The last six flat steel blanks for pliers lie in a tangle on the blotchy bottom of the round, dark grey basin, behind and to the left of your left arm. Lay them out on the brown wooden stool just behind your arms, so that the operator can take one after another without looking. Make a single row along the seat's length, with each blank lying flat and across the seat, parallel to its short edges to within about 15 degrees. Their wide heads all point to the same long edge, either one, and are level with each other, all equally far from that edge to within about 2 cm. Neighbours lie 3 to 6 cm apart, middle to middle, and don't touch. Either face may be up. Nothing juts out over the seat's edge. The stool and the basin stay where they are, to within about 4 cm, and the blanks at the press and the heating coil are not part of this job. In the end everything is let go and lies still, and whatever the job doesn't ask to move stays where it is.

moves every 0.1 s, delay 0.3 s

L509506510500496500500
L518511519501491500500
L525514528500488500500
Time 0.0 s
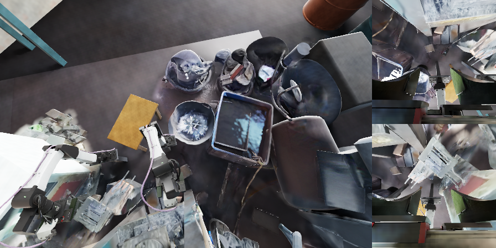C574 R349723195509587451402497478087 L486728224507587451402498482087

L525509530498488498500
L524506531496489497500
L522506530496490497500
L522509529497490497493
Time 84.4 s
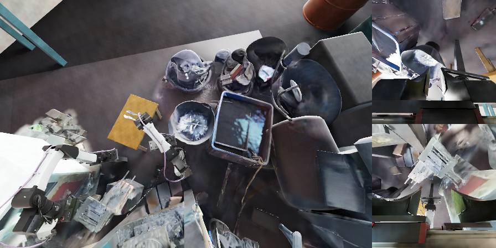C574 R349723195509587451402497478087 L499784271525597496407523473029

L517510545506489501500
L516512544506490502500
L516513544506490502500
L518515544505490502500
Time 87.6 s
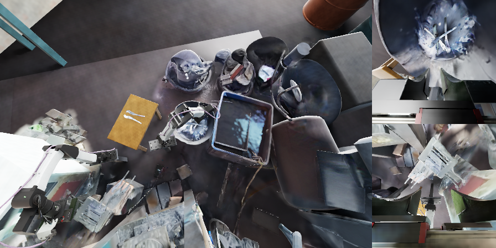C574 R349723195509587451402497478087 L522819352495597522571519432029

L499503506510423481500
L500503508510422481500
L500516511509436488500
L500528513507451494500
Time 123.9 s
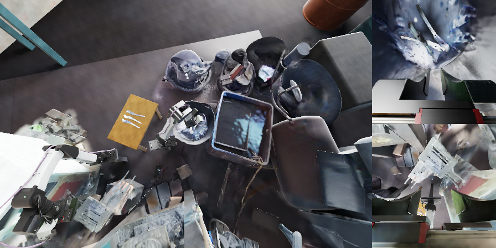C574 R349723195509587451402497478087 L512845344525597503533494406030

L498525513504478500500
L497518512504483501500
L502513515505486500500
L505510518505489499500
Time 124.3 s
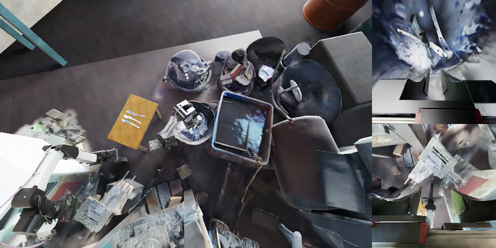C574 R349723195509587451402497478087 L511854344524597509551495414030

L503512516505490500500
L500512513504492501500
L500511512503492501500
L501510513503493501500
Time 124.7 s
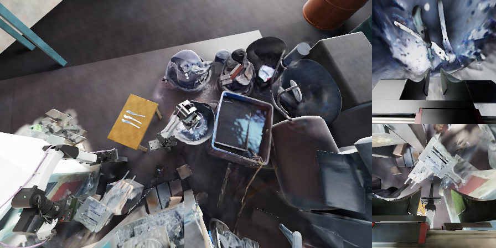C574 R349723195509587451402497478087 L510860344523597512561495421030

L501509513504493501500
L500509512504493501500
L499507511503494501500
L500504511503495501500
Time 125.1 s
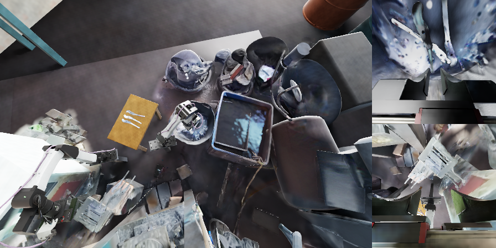C574 R349723195509587451402497478087 L510863345523597513564495423030

L501502512503496501500
L501501512503496501500
L500501512503497502500
L499501511503497502500
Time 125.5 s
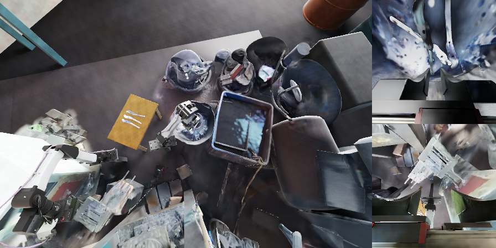C574 R349723195509587451402497478087 L510865345523596514565495424030

L498501509502497502500
L496502503501498502500
L496502500
L497501498
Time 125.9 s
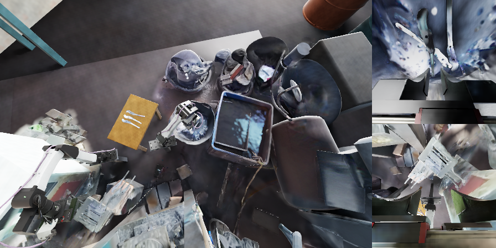C574 R349723195509587451402497478087 L511864347523596516566497425030

L498500499
hold
hold
hold
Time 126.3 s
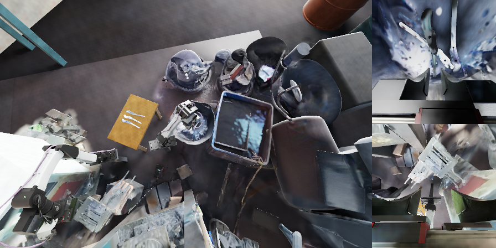C574 R349723195509587451402497478087 L510865348521596518568499426030

L500504500499499500500
L500508501
L500509502
L500506501
L501502501
L503500502
L503500502
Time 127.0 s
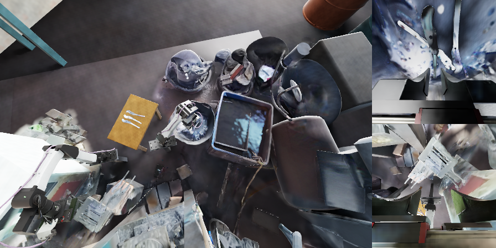C574 R349723195509587451402497478087 L509867348520596517568499427030

L503500501
hold
L501503500
L501505500
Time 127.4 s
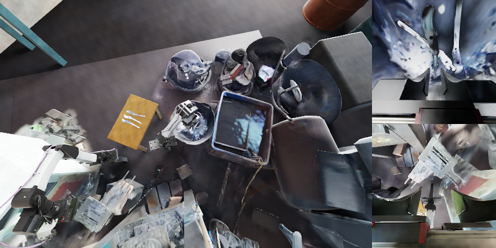C574 R349723195509587451402497478087 L509867348520596517568499427030

L501506500
L502506501
L503505503
L504505504
L504503504
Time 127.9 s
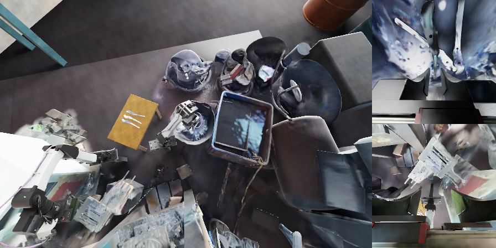C574 R349723195509587451402497478087 L509869348519597516568499427030

L504502504
L504502504
L504502504
L504502504
L504502504
L504502504
L504502504
L504502504
L504502503
L504502504
L504502504
L504502504
L504503504
L504503504
L504503504502499499471
L504503504502499499471
L503503503502499499484
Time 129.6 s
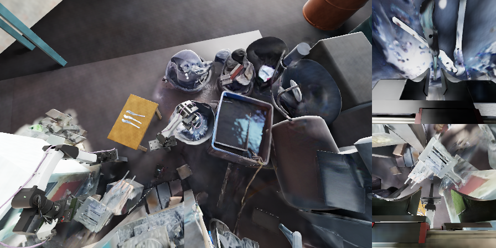C574 R349723195509587451402497478087 L508870348519597516568499427030

L501502503502500500490
L501502503502500500490
L501502502502500500490
L501502502
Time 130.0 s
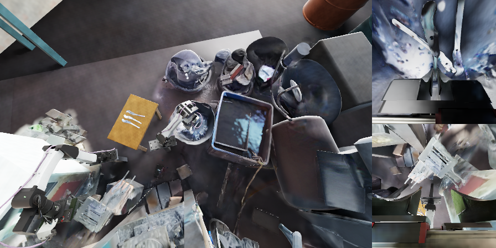C574 R349723195509587451402497478087 L509870348520597516569497427011

L501502502
L501499502
L501496502
L501489502
L502481502
L503464503502501500490
L504447503502502500490
L509429507502510499490
L510422506502519499490
L505421499500526501490
L499424490497531504490
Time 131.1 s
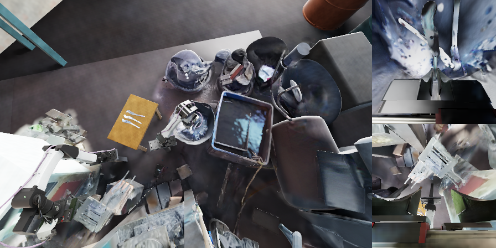C574 R349723195509587451402497478087 L511859349522596518568498427011

L496426484495533505490
L495427482494534506490
L498424485495534504490
L499421486495535503490
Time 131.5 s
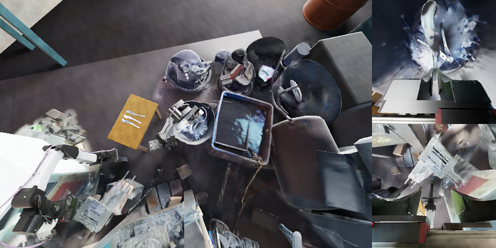C574 R349723195509587451402497478087 L516838354527594519553501415011

L496443485495527502490
L493466483495518503490
L490486480494511503490
L492490482495508502490
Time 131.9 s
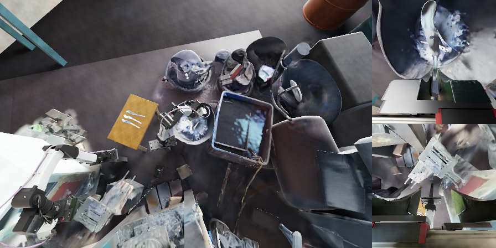C574 R349723195509587451402497478087 L519817355529595511528502404011

L497489487496506500490
L499489489497505499490
L500489492498504498490
L502490496500503498490
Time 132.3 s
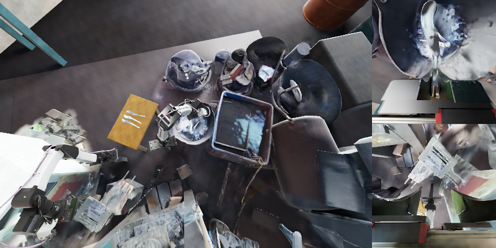C574 R349723195509587451402497478087 L517814352526596505519500402011

L502494498
hold
hold
hold
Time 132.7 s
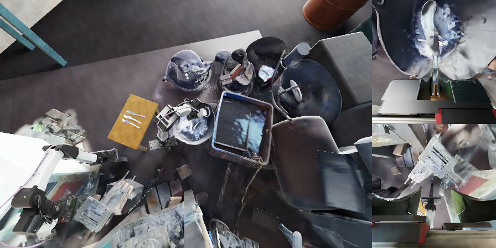C574 R349723195509587451402497478087 L517811350527596503516498401011

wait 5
L498483494500506500490
L497466487500514500490
L495457477500520500490
L496456471500523499490
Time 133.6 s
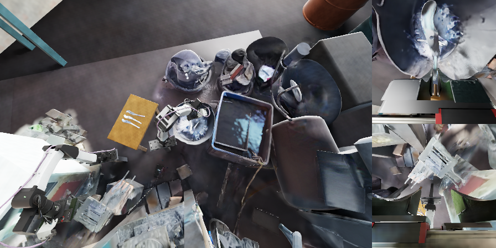C574 R349723195509587451402497478087 L517811349527596502514498401011

L493465465499524500490
L489472460498525502490
L487477458498525503490
L485481455497525503490
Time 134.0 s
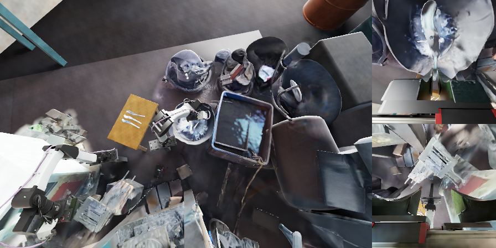C574 R349723195509587451402497478087 L517798342529596498493500400011

L482485453497524504490
L480488452497524505490
L480490452497523505490
L481490453497523504490
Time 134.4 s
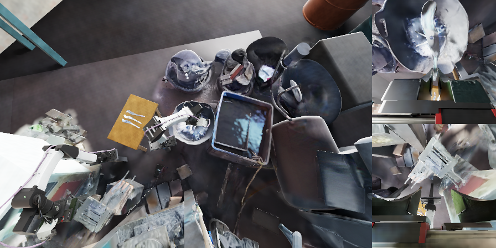C574 R349723195509587451402497478087 L517790330529595493471502404011

L480492454497522504490
L480493454498522505490
L480495454498522505490
L480496455498522505490
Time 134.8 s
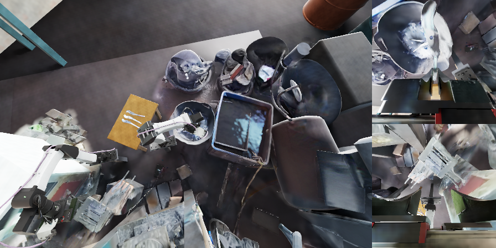C574 R349723195509587451402497478087 L514784313525596485444502417011

L478498457499521505490
L478499457499520505490
L478501458499520505490
L478501459500518505490
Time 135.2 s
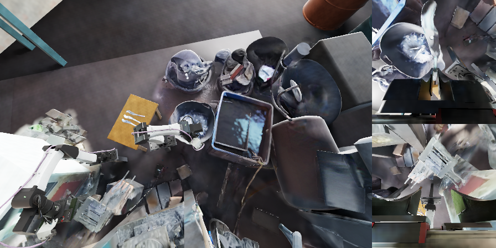C574 R349723195509587451402497478087 L511781299521596480426501432011

L477502461500517505490
L477502462501516504490
L475503465502514504490
L473504467502512504490
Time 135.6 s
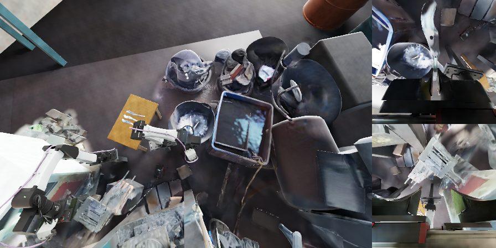C574 R349723195509587451402497478087 L506780282513596474410501456011

L477504475503508503490
L475504478503506502490
L474504479504506501490
L471504476503507500490
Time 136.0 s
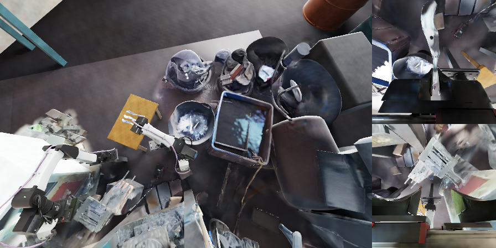C574 R349723195509587451402497478087 L498779267505595471402499479011

L470504478503506500490
L469504480503506499490
L469503481502506498490
L467503485502506498490
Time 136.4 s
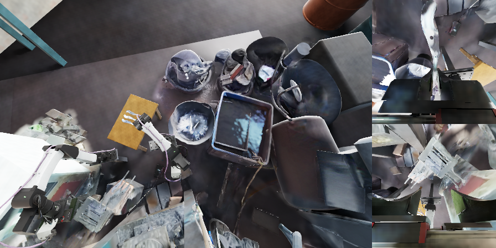C574 R349723195509587451402497478087 L488780257498596472400497496011

L466503487501505498490
L466503488501505497490
L466503491500505497490
L465503493499505497490
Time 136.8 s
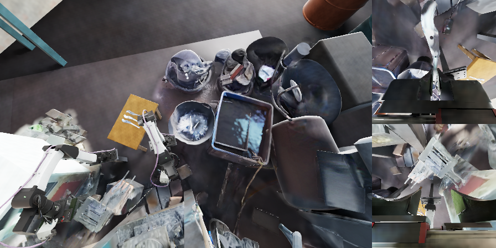C574 R349723195509587451402497478087 L474780251492596475401496513011

L466503494499505497490
L465503497498505497490
L465503499498505497490
L465503501497505497490
